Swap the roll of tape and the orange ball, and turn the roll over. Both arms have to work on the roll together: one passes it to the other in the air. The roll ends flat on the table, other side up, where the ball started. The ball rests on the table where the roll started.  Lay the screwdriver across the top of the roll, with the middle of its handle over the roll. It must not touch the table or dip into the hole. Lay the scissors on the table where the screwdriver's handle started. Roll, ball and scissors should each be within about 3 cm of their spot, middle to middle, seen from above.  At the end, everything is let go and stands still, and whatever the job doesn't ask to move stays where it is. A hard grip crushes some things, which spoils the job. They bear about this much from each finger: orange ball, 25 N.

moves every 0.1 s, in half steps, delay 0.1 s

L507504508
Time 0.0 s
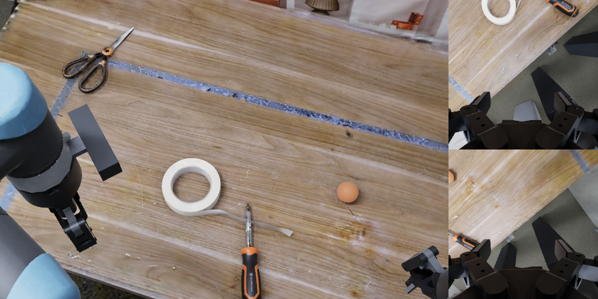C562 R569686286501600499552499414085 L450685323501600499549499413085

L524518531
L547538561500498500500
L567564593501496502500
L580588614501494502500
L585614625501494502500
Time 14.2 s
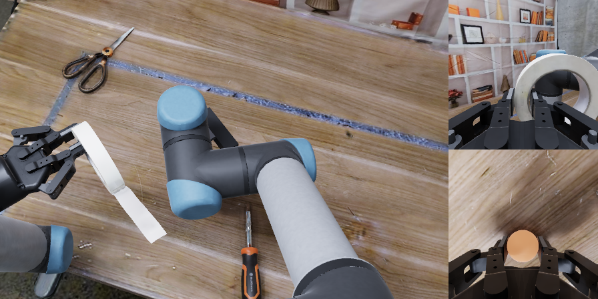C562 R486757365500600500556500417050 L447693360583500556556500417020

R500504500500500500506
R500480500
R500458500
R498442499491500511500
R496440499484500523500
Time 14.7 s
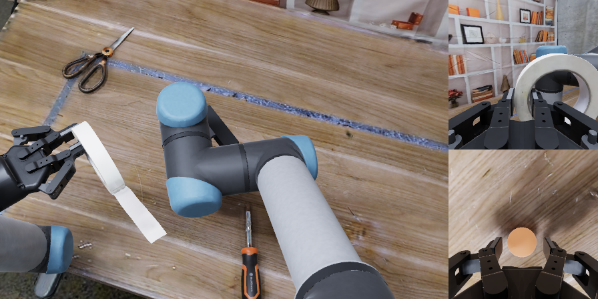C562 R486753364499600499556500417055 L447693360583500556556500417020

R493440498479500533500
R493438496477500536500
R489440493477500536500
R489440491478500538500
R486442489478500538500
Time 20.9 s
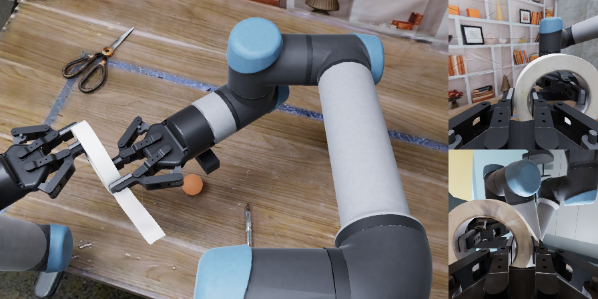C562 R459692340417500444556499417022 L447693360583499556556501417021

R500502500500500500514
hold
R500502500500500500478 L500502500500500500531
R500502500500500500473 L500502500500500500531
R500502500500500500464 L500502500500500500531
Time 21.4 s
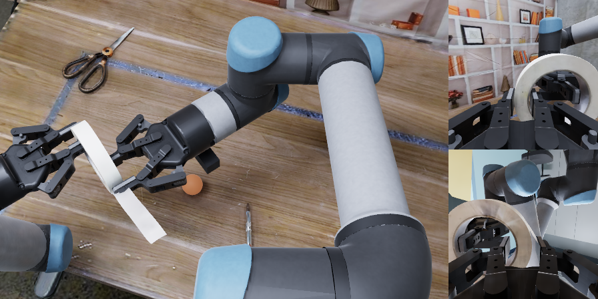C562 R459692340417500444556499417022 L447693360583499556556501417029

R500502500500500500478 L498502501500500500523
R511492507500500500479 L490492495500500500512
R521484515500500500479 L482482489
R536474525500500500479 L471468479
R541472527 L466464477
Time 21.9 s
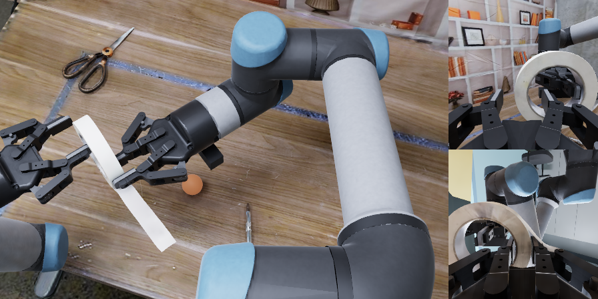C562 R462689342417500444556500417021 L445690358583499556556501417052

R531480520 L474474483
R513494509 L489490493
R502502501
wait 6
R502502501
R508508500504498501490
R516518497510498499490
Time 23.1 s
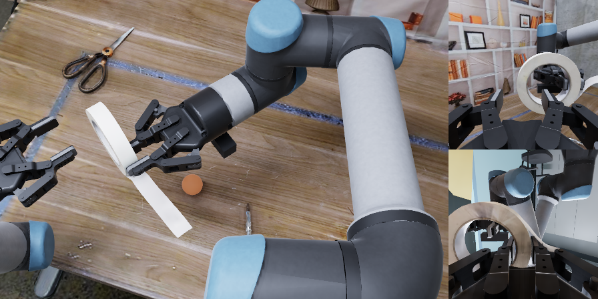C562 R466687344417500444556500417021 L442687356583499556556501417052

R528528496516496499490
R538534493520494498490
R546540493525490499490
R552548491530490495490
R560556493534490494490
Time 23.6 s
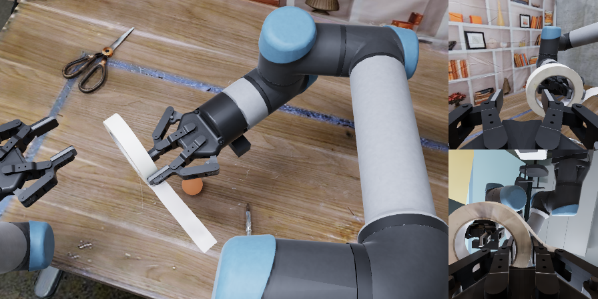C562 R475697343421511440561513422021 L442687356583499556556501417052

R569562494537488491490
R576568496539486491490
R581574499540486488490
R588578503544488485490
R594580508545488483490
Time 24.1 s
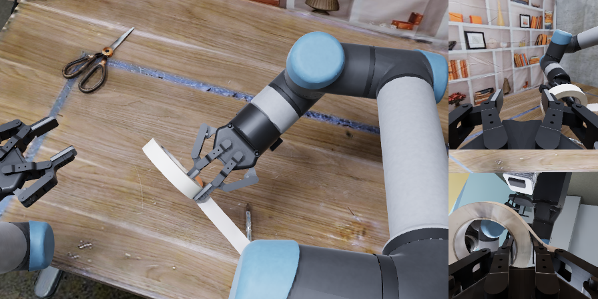C562 R492714343429536440570529435021 L442687356583499556556501417052

R601580512546486478490
R605580515545486476490
R610576520545488474490
R613570523544490472490
R616562526541492469490
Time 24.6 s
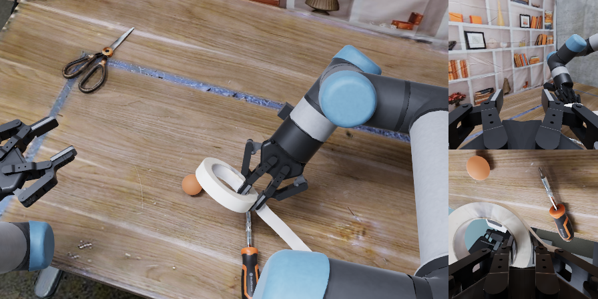C562 R517733347445568452582535455021 L442687356583499556556501417052

R616554526540492467490
R616546526538494466490
R616536524538494466490
R613528523534498467490
R608518520532498468490
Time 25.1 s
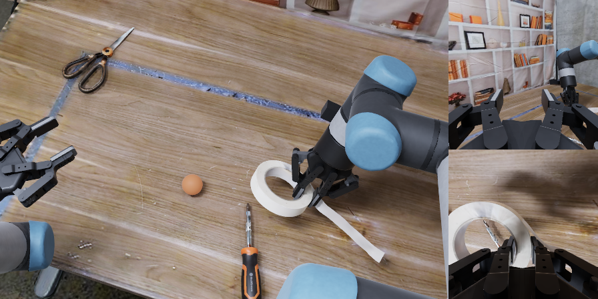C562 R544744353468591474592523468021 L442687356583499556556501417052

R603510518528500469490
R594502514526500469490
R587498512523502472490
R575494507520502475490
R564490506517502478490
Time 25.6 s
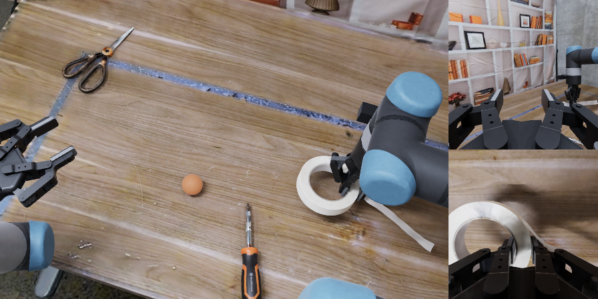C562 R565747356490599492595507470021 L442687356583499556556501417052

R551490502513502481490
R536490502511502486490
R521492500506502492490
R508492500
R502494499
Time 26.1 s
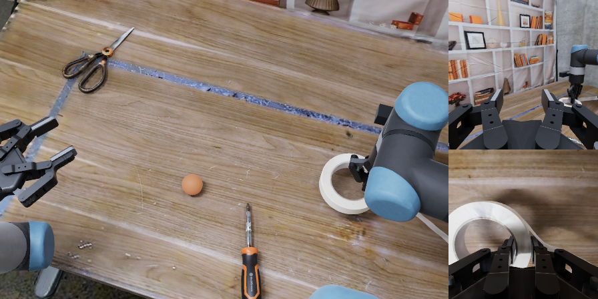C562 R573746356500600499595500469021 L442687356583499556556501417052

R500494500
R500494500
R500494500
hold
hold
hold
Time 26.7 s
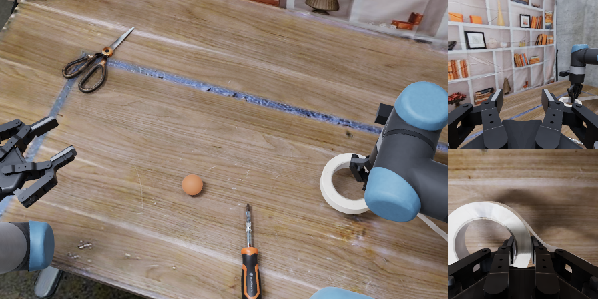C562 R573745356500600499595500469021 L442687356583499556556501417052

hold
R500510500 L499500504495500506500
R500518500 L499500511491500513500
R500526500 L499500517484500523500
R500528500 L500502523480500531500
R498530501 L501502525475500536500
R498530499 L502502527476500538500
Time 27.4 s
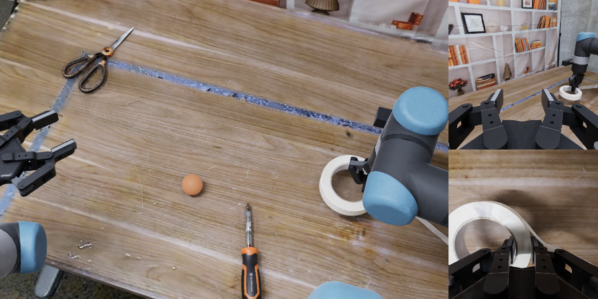C562 R573749357500600500595500469021 L441688360581522555556500417052

R498530499 L499500525476500538500
R499530498 L500500527478502538500
R499530498 L500498527478502538500
R498532499 L502498527478502538500
R498528499 L502498527476500538500
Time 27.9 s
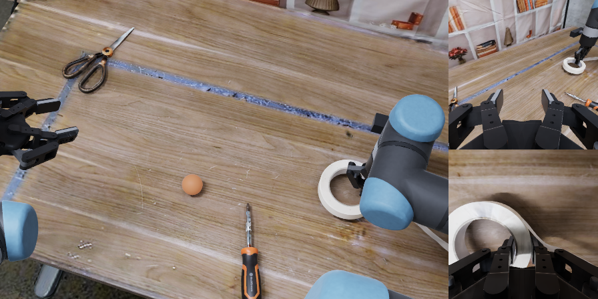C562 R573754357500600500595500469021 L441689365571552547556500417052

R498522499 L500498527476500538500
R498516499 L500498527476500538500
R498514499 L500498527478500538500
R498512499501500502539 L502498527476500538500
R498510499501500502539 L500496527476502538500
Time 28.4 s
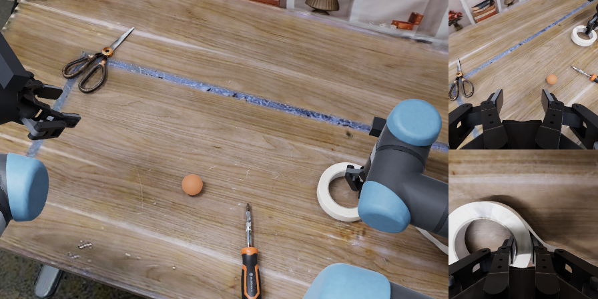C562 R573756357500600500595500469021 L440690371550579534556500417052

R498508499500500500539 L500498527475502536500
R499506498498500501531 L500500527475502536500
R499490498498500501520 L500492529475500536500
R498476499498498501508 L500484529476500538500
R498448501 L499470538476500538500
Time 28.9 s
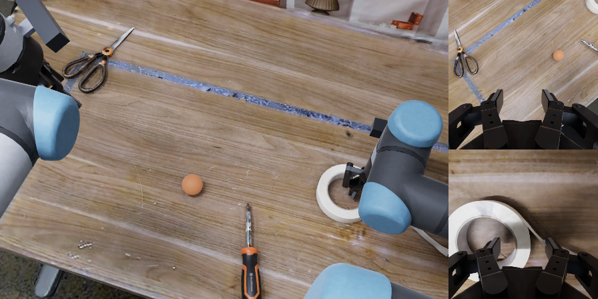C562 R573756356500600500595500469060 L440689377524596516556500417052

R498432501 L499464546475502536500
R499434502 L500466544479500529500
R499448502 L502474535485500521500
R499474502 L503486518493500512500
R499488502 L503494510497502505500
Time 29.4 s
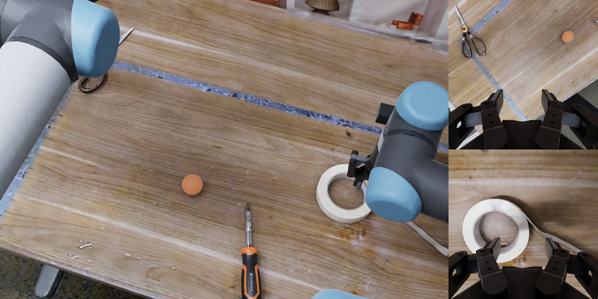C562 R573743356500600500595500469060 L439681385500600500556500417052

hold
hold
hold
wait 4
R467500489500498500500
R387498456500488500500
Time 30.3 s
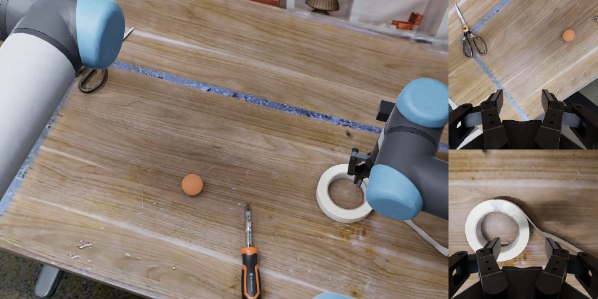C562 R572743356500600500595500470060 L439681386500600500556500417052

R291496407500478500500
R232498356500470500500
R321498394500480500500
R343504379502480499500
R362508372502480499500
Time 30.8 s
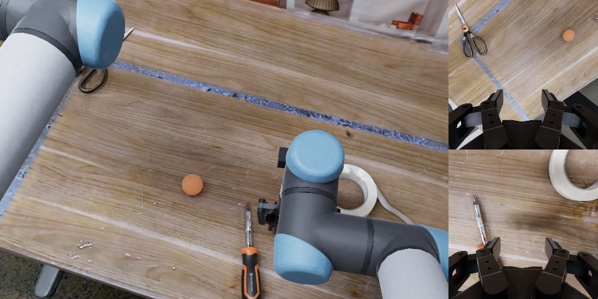C562 R530743334500600499599500486060 L439681386500600500556500417052

R364510363502480499500
R441504436500490500500
R487500483
hold
hold
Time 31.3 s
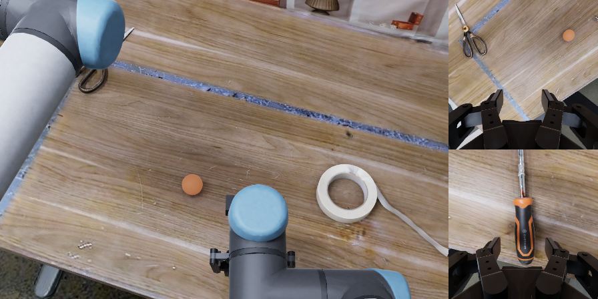C562 R513744317500600499600500495060 L439681386500600500556500417052

hold
L500514515500498500500
L501554554500490500500
L500612600500482500500
L494666635500474500500
L485706646500470500500
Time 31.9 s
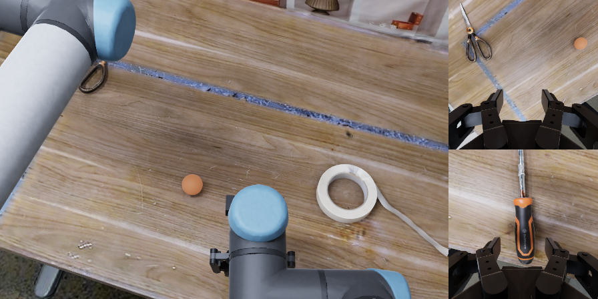C562 R513744317500600500600500495060 L440694397500600500561500421052

L474726639500466500500
L467724614500468500500
L466690583500474500500
L473626550500484500500
L485556521500492500500
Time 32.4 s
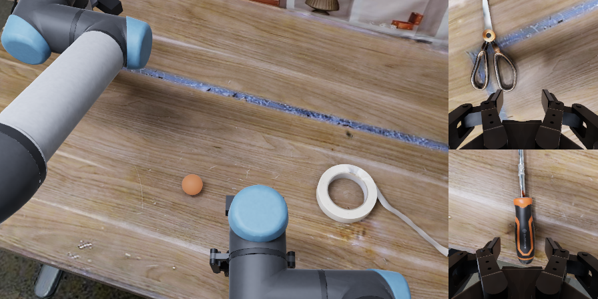C562 R513744317500600500600500495060 L435741424500600500577500436052

L493514504
L496500501
L496500501
L496500499
L496502499
L496502499
L496500499
L496500499
L496500499
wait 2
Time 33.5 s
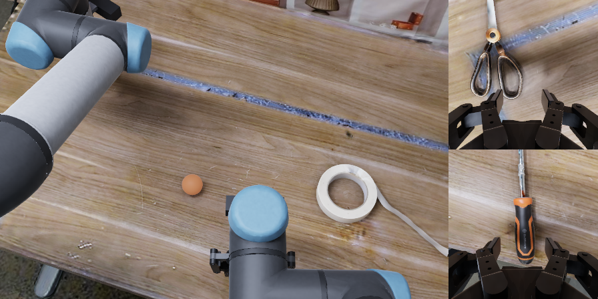C562 R513744317500600500600500495060 L433746425500600500579500438052

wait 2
R502512499500496500500 L499510504500500500475
R504524501500494500500 L500520506500500500475
R504522499 L500518506500500500476
R502524499500494500500 L501520504500500500491
R501528498500492500500 L501526504
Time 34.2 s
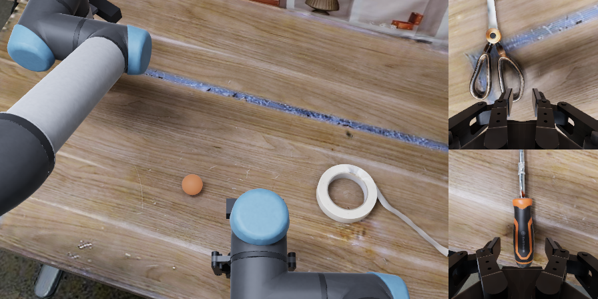C562 R513747317500600500600500498060 L433748426500600500579500438027

R502526499500492500500 L501524502
R502524499 L501526502
R500528500 L500530500
R499526498 L500526500
R499526498 L499526498
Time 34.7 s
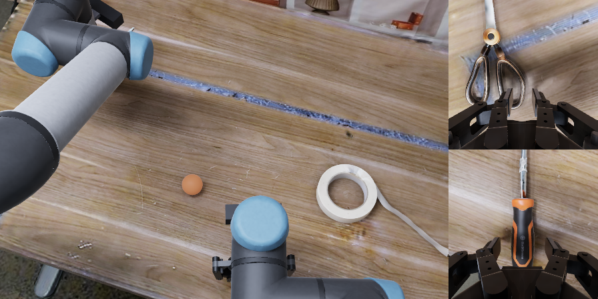C562 R514753317500600501600500501060 L433753427500600500579500438027

R499528498 L499530498
R499526498 L499528498
R499518498 L499520498
R499514498 L499516498
R499514498 L499516498
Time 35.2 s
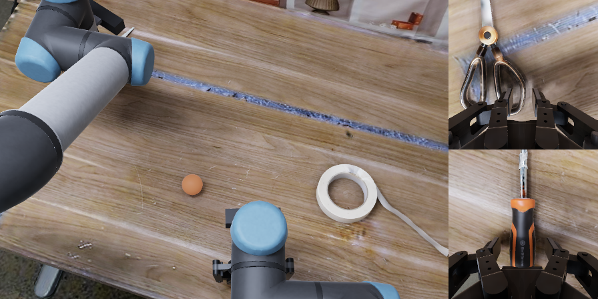C562 R514757317500600501600500501060 L433757427500600500579500438027

R499512498 L499514498
R499508498 L499510498
R499506498 L499510498
L499508498
L499508498
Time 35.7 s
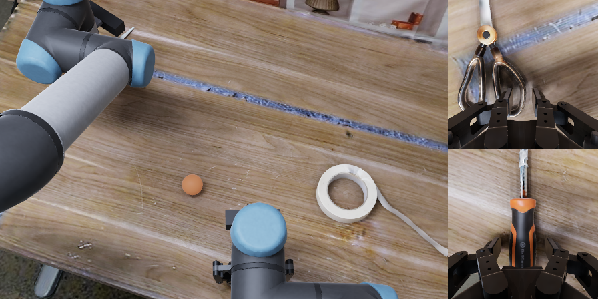C562 R514758317500600501600500501060 L433758427500600500579500438027

R500502500498500501460 L499504498500500500473
R500500500498500501460 L499500498500500500473
R500498500500500500460 L500500500500500500475
R500498500500500500460 L500498500500500500489
R501498502500500500467 L501498502500500500489
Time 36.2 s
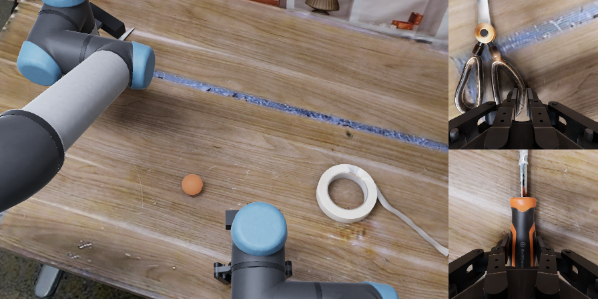C562 R514758317500600500600500501034 L433759426500600500579500438011

R501500502500500500467 L501496502500500500489
R501488502500500500467 L500478500
R501478502 L502458499
R500500500 L500500500
R500500500 L500500500
